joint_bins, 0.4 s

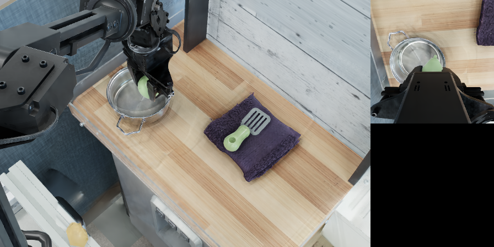R joints 27 10 24 0 54 30, 271 140 72, 2 2 -100, -6 -100 -2, 28. Camera 42 -176 614, 35 37 -86, 73 -69 0

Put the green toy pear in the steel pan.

136 137 124 127 124 135 0
